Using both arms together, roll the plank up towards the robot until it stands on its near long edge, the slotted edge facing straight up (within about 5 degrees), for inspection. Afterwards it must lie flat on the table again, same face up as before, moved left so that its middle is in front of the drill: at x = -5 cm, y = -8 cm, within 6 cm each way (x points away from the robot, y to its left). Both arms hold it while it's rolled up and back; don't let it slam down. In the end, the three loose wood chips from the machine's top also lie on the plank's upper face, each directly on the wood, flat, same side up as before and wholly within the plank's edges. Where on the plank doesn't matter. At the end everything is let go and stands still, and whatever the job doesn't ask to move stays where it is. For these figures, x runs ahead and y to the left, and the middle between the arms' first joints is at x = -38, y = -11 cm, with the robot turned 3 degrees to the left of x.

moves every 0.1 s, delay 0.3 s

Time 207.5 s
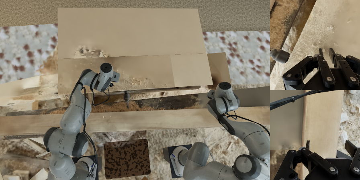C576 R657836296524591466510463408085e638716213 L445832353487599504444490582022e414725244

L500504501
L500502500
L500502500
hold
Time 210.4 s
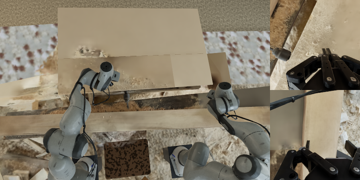C576 R657836296524591466510463408085e638716213 L446827353487599504444489582005e414724243

hold
hold
hold
hold
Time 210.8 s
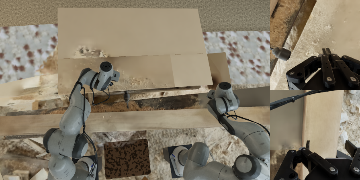C576 R657836296524591466510463408085e638716213 L446827352487599504444490582005e414722241

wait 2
L504500485
L507501471500500499495
L509501464500500498495
L507502466500499498495
L507503467500499498495
L508503468500500498495
L508503467500500498495
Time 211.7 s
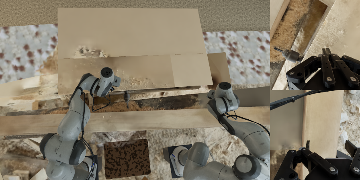C576 R657836296524591466510463408085e638716213 L449827340490599503443492582005e414717234

L508506467500500498495
L509507469500500498495
L509509470500499498495
L508512471500499498495
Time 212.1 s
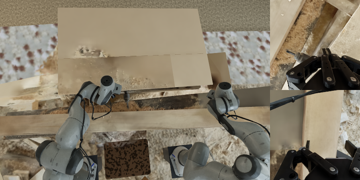C576 R657836296524591466510463408085e638716213 L452829326492600502443494582005e413712226

L509514472
L509515472500500498495
L509516472
L508517473500500498495
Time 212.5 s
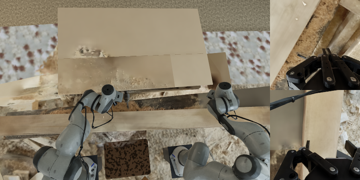C576 R657836296524591466510463408085e638716213 L456834313495600502443496582005e413709220

L509518474
L509518473500500498495
L509518475
L508519477500499498495
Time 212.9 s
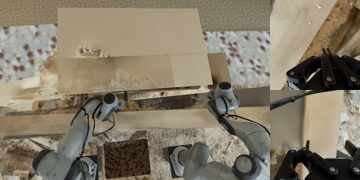C576 R657836296524591466510463408085e638716213 L459841302497600501443497582005e413708216

L507518481
L506517483500500498495
L505516490
L503514494
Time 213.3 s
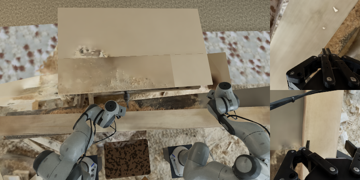C576 R657836296524591466510463408085e638716213 L462848292498600500443499582005e414708216

L504512496
L503510497
L502507497
L501505499
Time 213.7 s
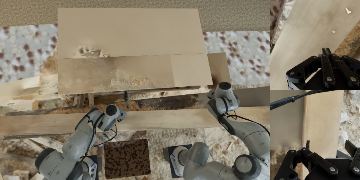C576 R657836296524591466510463408085e638716213 L463854288500600500443500582005e415709217

L501505500
L500507502
L500507502
L501505502
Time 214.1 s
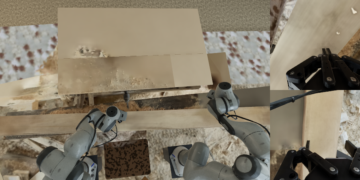C576 R657836296524591466510463408085e638716213 L464856287500600500443500582005e416710219

L501503502
L501503501
L501503502
L501501502
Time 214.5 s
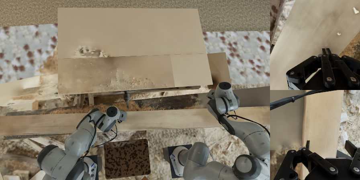C576 R657836296524591466510463408085e638716213 L464858287500600500443500582005e416710220

L501500502
L500501502500500500517
L500501501500500500517
L501501501500500500516
